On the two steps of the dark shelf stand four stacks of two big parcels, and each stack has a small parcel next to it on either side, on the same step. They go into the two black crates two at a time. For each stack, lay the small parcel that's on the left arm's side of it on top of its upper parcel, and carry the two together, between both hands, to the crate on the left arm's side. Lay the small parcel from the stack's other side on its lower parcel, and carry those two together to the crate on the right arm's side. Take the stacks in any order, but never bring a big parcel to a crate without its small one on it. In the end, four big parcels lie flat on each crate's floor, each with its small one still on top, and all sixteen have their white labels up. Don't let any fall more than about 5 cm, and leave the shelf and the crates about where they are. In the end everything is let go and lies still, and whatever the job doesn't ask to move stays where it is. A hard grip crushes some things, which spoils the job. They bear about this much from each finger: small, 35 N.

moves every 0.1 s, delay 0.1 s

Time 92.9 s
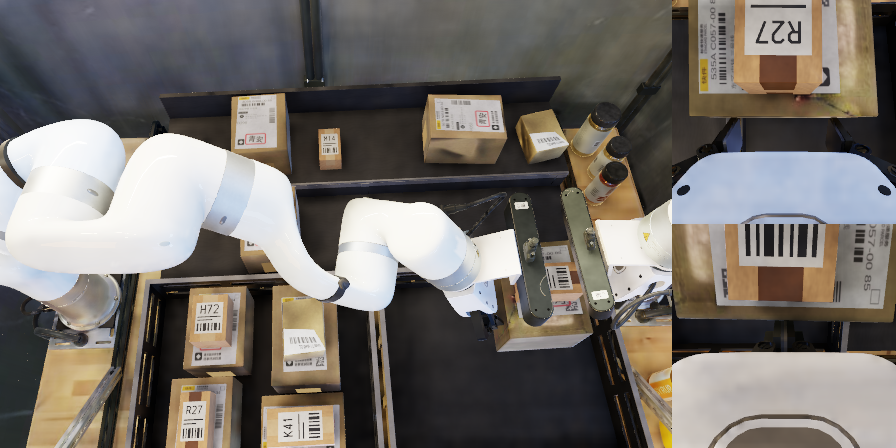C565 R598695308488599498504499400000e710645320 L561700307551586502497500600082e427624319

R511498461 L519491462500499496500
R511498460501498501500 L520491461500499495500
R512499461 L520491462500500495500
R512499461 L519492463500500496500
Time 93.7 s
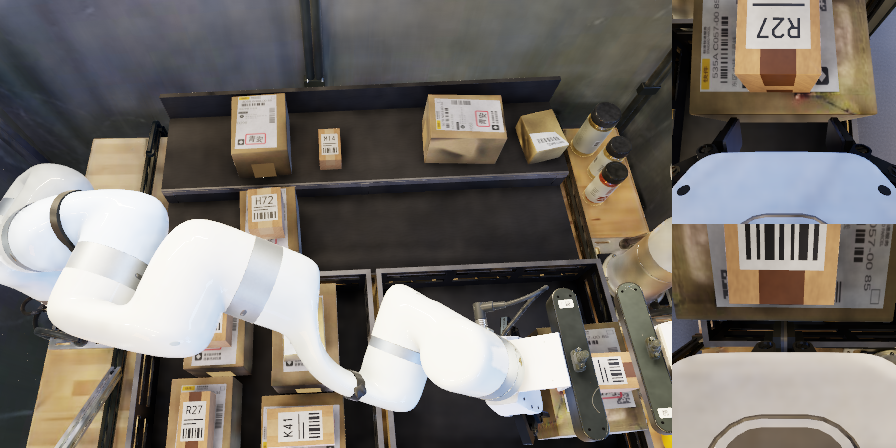C565 R609698277488599499506499400000e711647323 L573702275557582502496501600083e436639305

R503535492 L506531495501499500500
R501535498 L504531500
R501533501 L504529503
R500531502 L503528504
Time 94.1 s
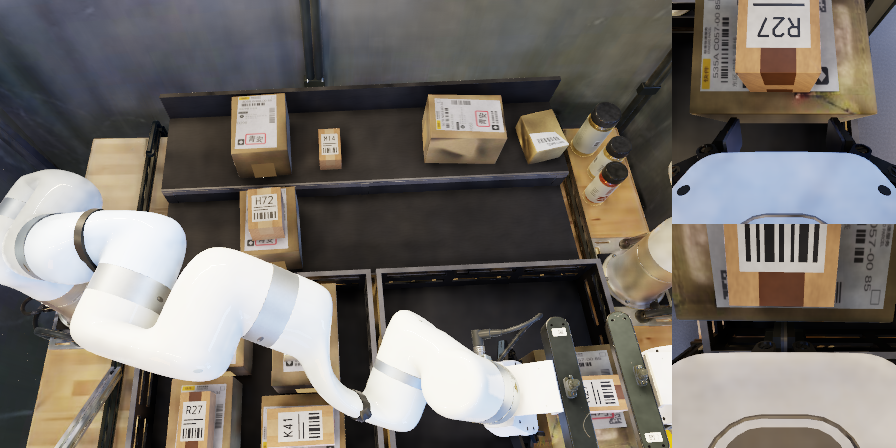C565 R610712274488599499505500400000e712648323 L574716272556583503495500600083e439646302

R499530502 L503527504
R499530502 L502527504
R499525502 L502522504
R499521502 L503517504
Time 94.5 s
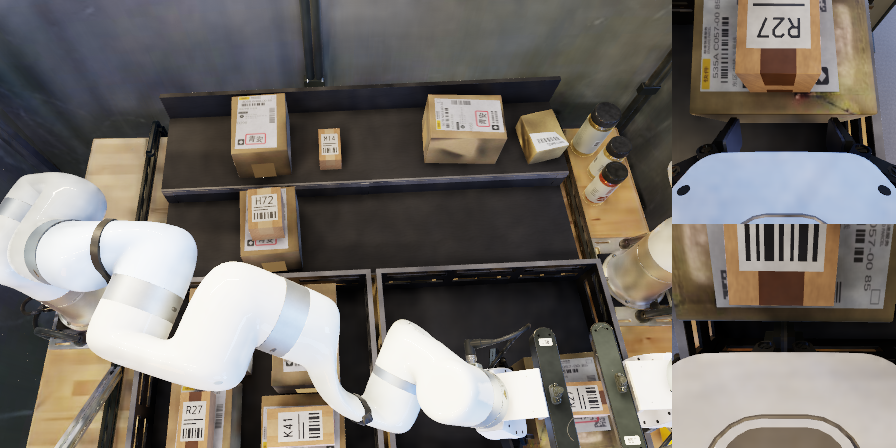C565 R610724274488599499505500400000e711647323 L574728272556583503495500600083e441650301

R498512501 L503508503500500498500
R497506501500500501500 L503502503
R497502500 L503497502
R498500501 L504495503
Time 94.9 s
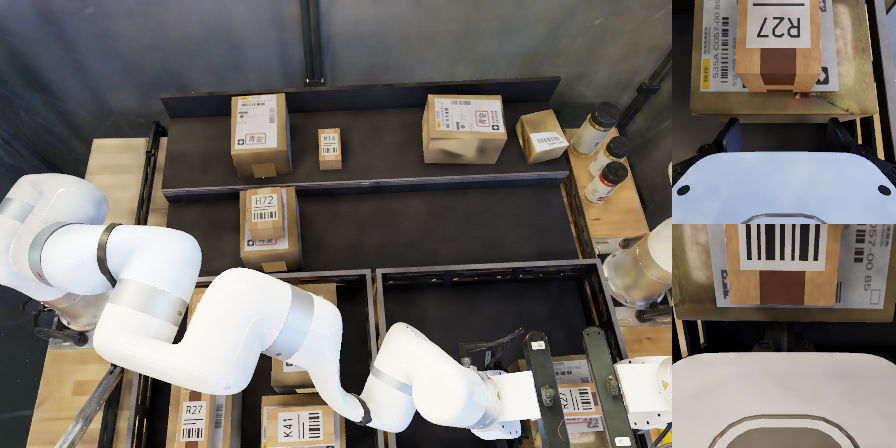C565 R610727274488599499505500400000e711647322 L574732272557582503495500600083e442652301

R498499501 L503495503
R498499501 L503495503
R498499501 L503495503
R498499500 L503495503
R498499500 L503495502
R498499500 L503495502
R499500500 L501498502
R500500500 L500500501500500500500
R502500500 L497500501
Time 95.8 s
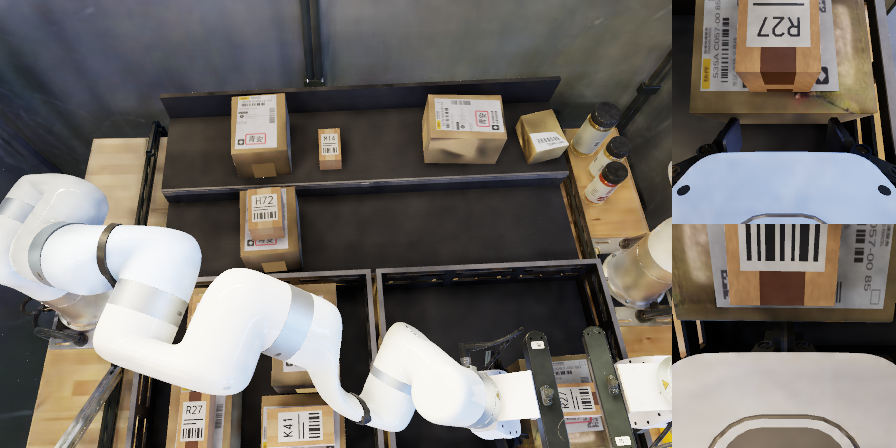C565 R610727274488599499505500400000e711647323 L574732272557582503495500600083e442652301

R505500500 L495500500
R503495500 L493497502
R499490499 L492493504500499501500
R497473499499500502500 L482476512
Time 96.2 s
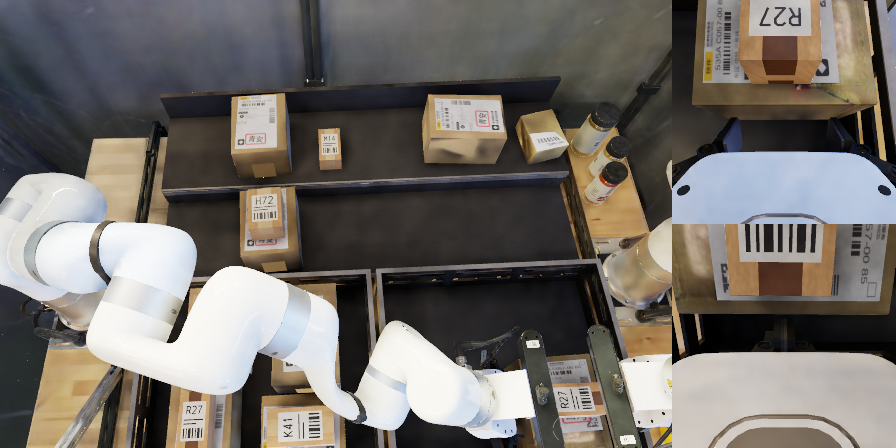C565 R610725275487599500505500400000e712648324 L571730273556583503494500600082e439645302

R497457499 L471462518500500501500
R491446508498501502500 L459449526499499502500
R486443520498502502500 L452442531499499503500
R477452535497502502500 L447447533499499504500
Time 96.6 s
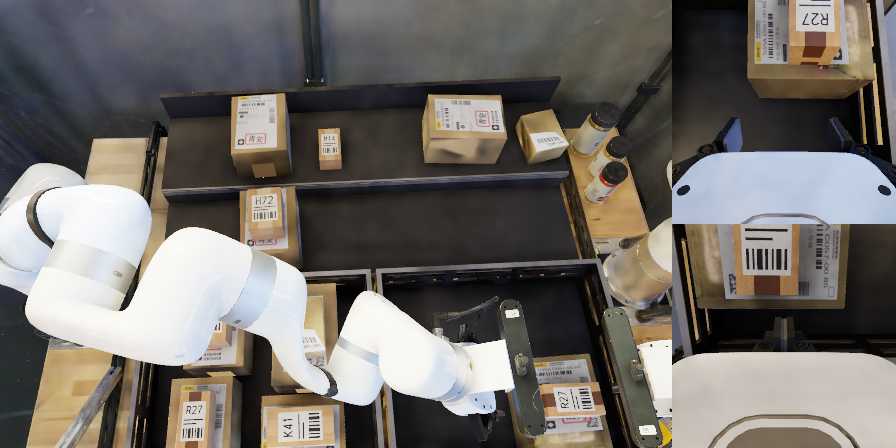C565 R607706281485599502504502400000e712649324 L556713283553584503494500600082e427627307

R471462547497502502500 L446451531499499504500
R468481554498502501500 L444470532499499506500
R466493552497501502500 L445482532499499505500
R465501552498501502500 L445494532500499506500
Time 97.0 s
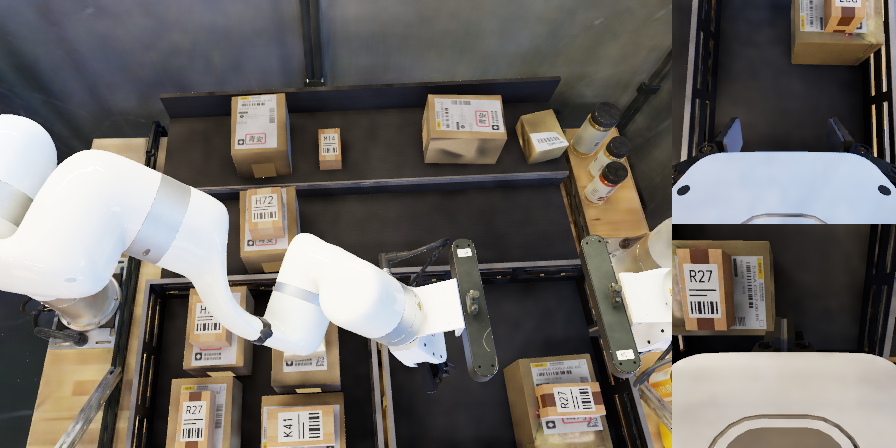C565 R593696302481598500505501400000e709645318 L534699297547588503492501600082e407610316

R463502550498501503500 L445498532500499506500
R461503546498501502500 L446498532499499505500
R459503544498501502500 L446498532499499505500
R456503540498500503500 L446498534500499505500
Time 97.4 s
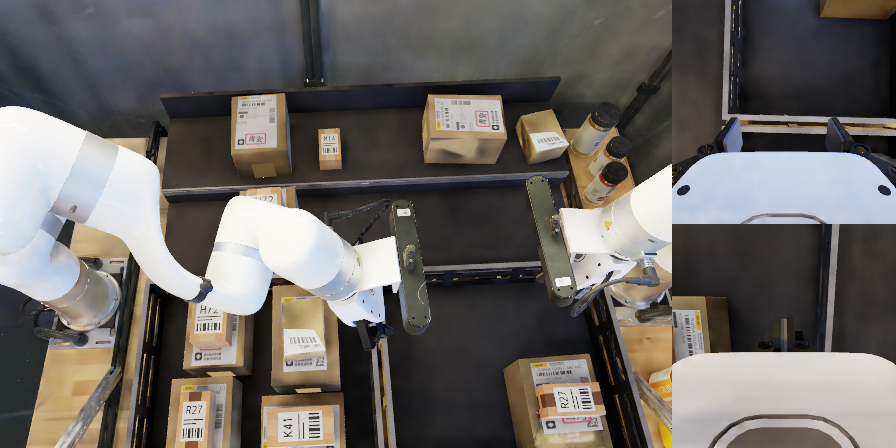C565 R575696322475597499506501400000e697632311 L511699310539592503492501600082e388604322

R454503538498500503500 L447498534500499505500
R451503535498500503500 L447498534499499505500
R448503531498500503500 L448498533499499504500
R445503527499499503500 L448498534499498504500
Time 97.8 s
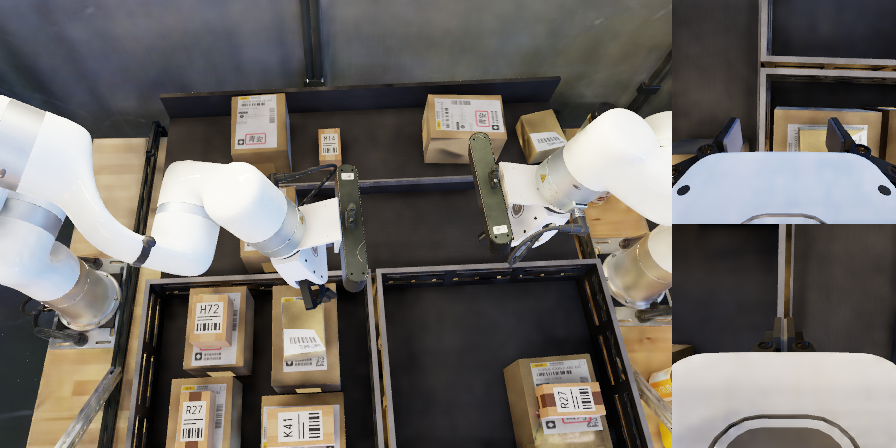C565 R554696337468595498507500400000e674615313 L489699324532595502491500600082e369603325

R443502525499499504500 L448498534499498505500
R440502521499498504500 L448498533499499505500
R438503519499498503500 L448498533499499504500
R435504515499498503500 L447501532500498504500
